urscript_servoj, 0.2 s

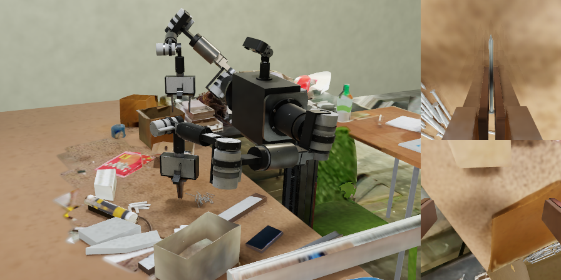R joints 45 63 -17 -109 129 84 7, 289 -307 229, -1 0 -100, 92 -40 -1, 73. L joints -9 76 7 -87 81 -85 54, 447 203 38, 0 -1 -100, 81 -58 0, 3. Camera 857 1677 822, -32 -88 -34, -94 34 0
servoj([0.7787, 1.0973, -0.2993, -1.9080, 2.2541, 1.4574, 0.1273]) # right
rq_move(2) # right
servoj([-0.1548, 1.3192, 0.1297, -1.5250, 1.4106, -1.4833, 0.9400]) # left
rq_move(246) # left

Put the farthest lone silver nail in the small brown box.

rq_move(0) # right
servoj([-0.1625, 1.3188, 0.1256, -1.5237, 1.4058, -1.4878, 0.9443]) # left
rq_move(255) # left
